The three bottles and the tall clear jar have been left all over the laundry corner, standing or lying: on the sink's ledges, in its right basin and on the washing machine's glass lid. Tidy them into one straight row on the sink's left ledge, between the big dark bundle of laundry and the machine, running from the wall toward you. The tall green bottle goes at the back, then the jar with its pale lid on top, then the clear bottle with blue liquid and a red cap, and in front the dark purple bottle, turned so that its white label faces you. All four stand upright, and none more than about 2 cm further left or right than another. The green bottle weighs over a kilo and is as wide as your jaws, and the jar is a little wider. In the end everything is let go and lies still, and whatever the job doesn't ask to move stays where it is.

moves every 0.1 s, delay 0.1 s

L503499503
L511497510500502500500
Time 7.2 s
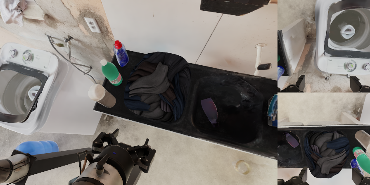C571 R484614256512589544404499529088 L307616307510589545403498525087

L525493522500505500500
L542489537500509500500
L561487552500512499500
L580488567500516499500
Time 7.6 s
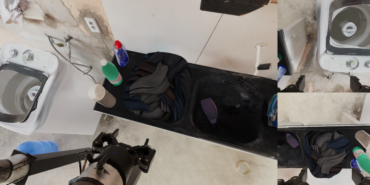C571 R484614256512589544404499529088 L312615312511589544404498528087

L599492580501519499500
L581495565501515499500
L594502572501517499500
L606511579501519499500
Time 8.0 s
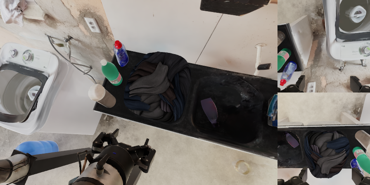C571 R484614256512589544404499529088 L334612330519589542409499542087

L587511564501515499500
L604521572501518499500
L617533577502520498500
L596530562501516499500
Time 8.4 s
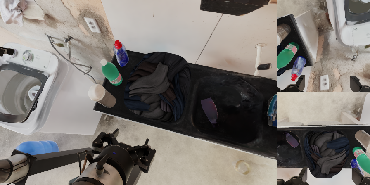C571 R484614256512589544404499529088 L357616348525588540416499555087

L610542567502519498500
L581534548501514499500
L596547554502516498500
L608561557502518498500
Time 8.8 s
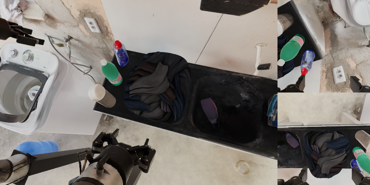C571 R484614256512589544404499529088 L378623361531587537424499565087

L589552546502515499500
L598565546502517498500
L600574543503518498500
L579561533502514499500
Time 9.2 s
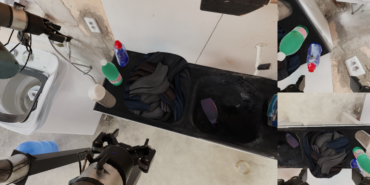C571 R484614256512589544404499529088 L404639374538586534435499576087

L581568531502514499500
L577570526502514499500
L573571523502514498500
L565566519502512498500
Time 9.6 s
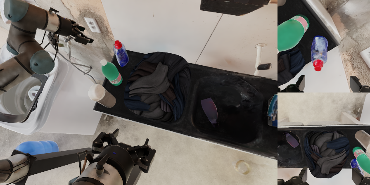C571 R484614256512589544404499529088 L421653381542585531443498582087

L549552513502509499500
L533535508501506499500
L519521504501504500500
L510511502
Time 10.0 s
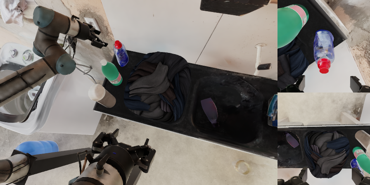C571 R484614256512589544404499529088 L434666385545585528450498587087

L505506501
L503503501
L502502500
hold
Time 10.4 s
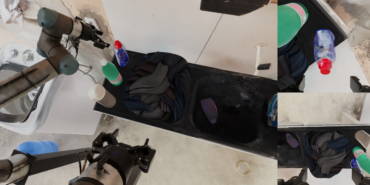C571 R484614256512589544404499529088 L435668385546584528451497587087

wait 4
L507511505
L524539515499500499500
L540567523
L543575524
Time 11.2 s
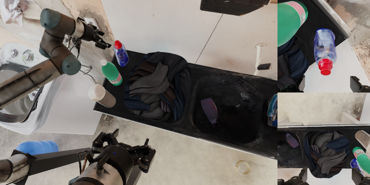C571 R484614256512589544404499529088 L439673387546584528452498587087

L534562519
L522542512
L512524507
L506512503
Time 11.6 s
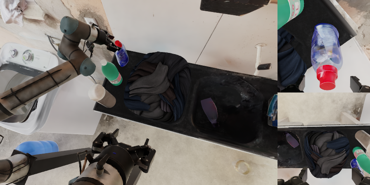C571 R484614256512589544404499529088 L446686391546584527452498588087

L502505501
hold
L498496499
L498495499
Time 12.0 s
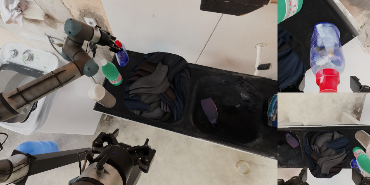C571 R484614256512589544404499529088 L448690392546584527452498588087

L498495499
L498495499
L498496500
L499498500
hold
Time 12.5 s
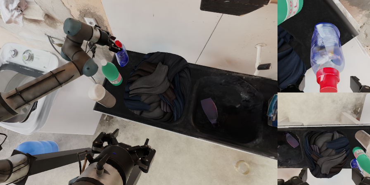C571 R484614256512589544404499529088 L448688392546584527452498588087

hold
hold
L500501501499500500460
L500501500499500500460
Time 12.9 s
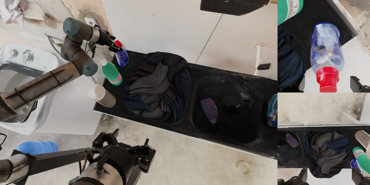C571 R484614256512589544404499529088 L447688392546584527452498587087

L500501500499500500460
hold
L501502500500500500460
L501501500500500500460
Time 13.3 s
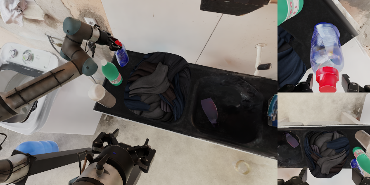C571 R484614256512589544404499529088 L447688392546585527452499588054

L500500500500500500460
L500499500500500500460
L500493500500500500460
L500487500500500500460
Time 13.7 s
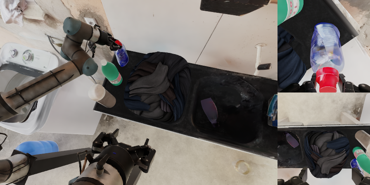C571 R484614256512589544404499529088 L447688392546585527452499588045

L500482500500500500460
L500476500
L501471500
L501469500
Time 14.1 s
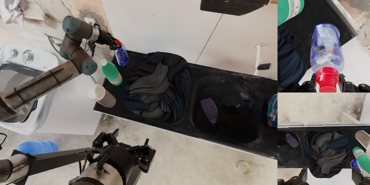C571 R484614256512589544404499529088 L447686392546585526452499587045

L501469500
L500469500
L500469500
L500469500
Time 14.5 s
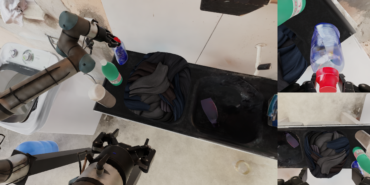C571 R484614256512589544404499529088 L447680392546585526452499587045

L500475500
L501481500
L501487500
L501490500
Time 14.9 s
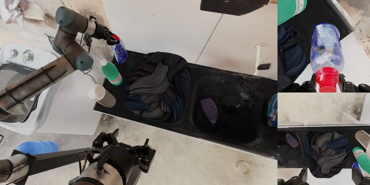C571 R484614256512589544404499529088 L447675392546585526452499587045

L500492500
L500493500
L500494500
L500496500
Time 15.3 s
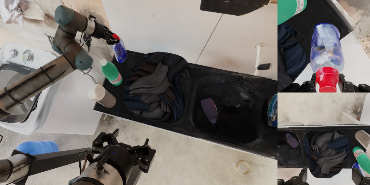C571 R484614256512589544404499529088 L447674392546585526452499587045

L500498500
hold
hold
hold
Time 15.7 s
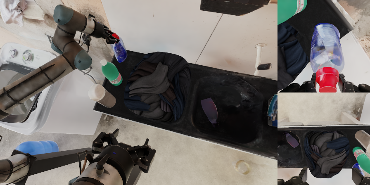C571 R484614256512589544404499529088 L447673392546585527452499587045

hold
L496498499
L485488494500499500490
L467473486500497500490
L446456476500496500490
L423444464500495500490
L403437451500494500490
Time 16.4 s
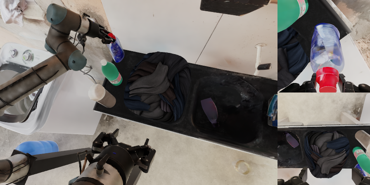C571 R484614256512589544404499529088 L441667389546584527450499587045

L420450459500495500490
L409452449500494500490
L401458440500494500490
L390462429500494500490
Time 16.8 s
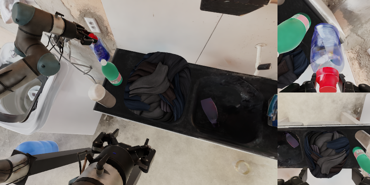C571 R484614256512589544404499529088 L418652376545584530446499584045

L411472442500495500490
L411479438500495500490
L417487440500495500490
L423492443500495500490
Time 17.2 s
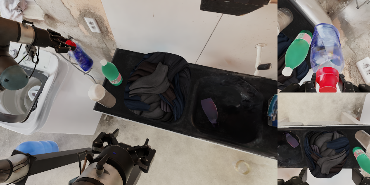C571 R484614256512589544404499529088 L395645361543584532443499582045

L437496453500496500490
L457499468
L474501481
L486501490
